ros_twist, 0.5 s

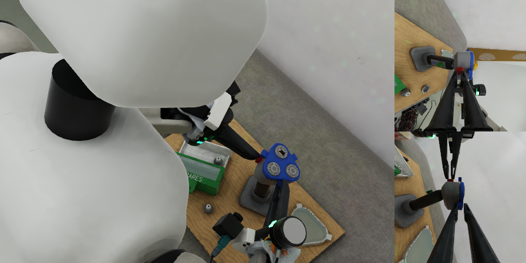R 273 -68 139, 74 67 10, 21 -37 91, 7. L 277 8 146, 43 -78 -45, 19 -41 89, 0. Camera -46 -261 819, 34 44 -83, 79 -61 0

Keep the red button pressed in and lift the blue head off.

right_twist: {linear: {x: 0.003, y: -0.004, z: 0.009}, angular: {x: 0.00, y: 0.00, z: 0.00}}
right_gripper: {position: 0.000}
left_twist: {linear: {x: -0.003, y: 0.007, z: 0.003}, angular: {x: 0.00, y: 0.00, z: 0.00}}
left_gripper: {position: 0.000}
